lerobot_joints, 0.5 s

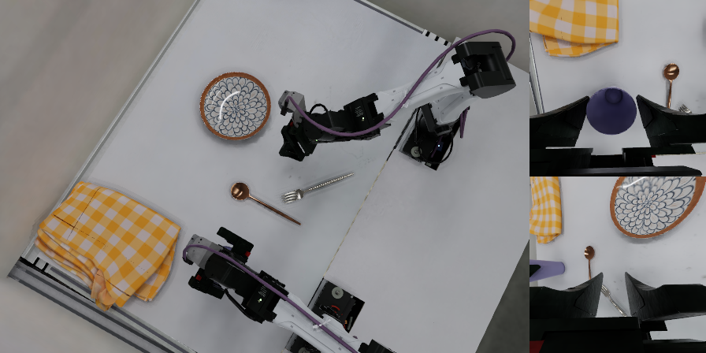R joints 45 88 50 -2 17 43, 307 -31 110, 72 32 -62, 6 -92 -40, 42. L joints -1 66 39 -20 -1 -2, 301 300 113, 68 1 -73, 2 -100 1, 95. Camera 201 229 1224, 10 -14 -98, -86 -51 -1
{"right_j1.pos": 45.2, "right_j2.pos": 87.8, "right_j3.pos": 49.9, "right_j4.pos": -2.1, "right_j5.pos": 17.4, "right_j6.pos": 43.4, "right_grip.pos": 44, "left_j1.pos": -1.3, "left_j2.pos": 66.2, "left_j3.pos": 39.3, "left_j4.pos": -19.7, "left_j5.pos": -0.8, "left_j6.pos": -2.2, "left_grip.pos": 99}

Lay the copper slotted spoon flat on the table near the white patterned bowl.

{"right_j1.pos": 51.1, "right_j2.pos": 108.2, "right_j3.pos": 78.5, "right_j4.pos": -29.3, "right_j5.pos": 20.0, "right_j6.pos": 48.3, "right_grip.pos": 44, "left_j1.pos": -1.3, "left_j2.pos": 58.5, "left_j3.pos": 43.7, "left_j4.pos": -33.0, "left_j5.pos": -0.9, "left_j6.pos": -2.0, "left_grip.pos": 100}
